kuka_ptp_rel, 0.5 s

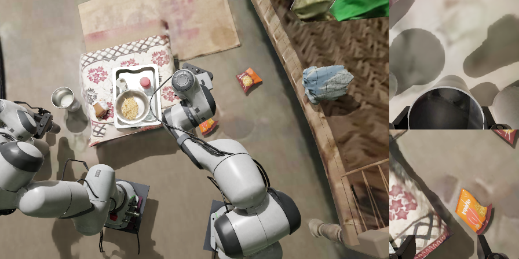R joints 77 -3 -43 -124 -13 130 53, 490 13 370, 20 -5 -98, -21 -98 0, 68. L joints 92 16 -31 -137 15 151 150, 256 712 161, 2 0 -100, -98 18 -2, 76. Camera 126 -71 1461, 20 4 -98, 21 -98 0

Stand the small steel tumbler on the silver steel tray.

L: PTP_REL {A1 -1.20, A2 -2.96, A3 0.72, A4 0.30, A5 -2.72, A6 -2.50, A7 1.75}
L: GRIP(36.3)
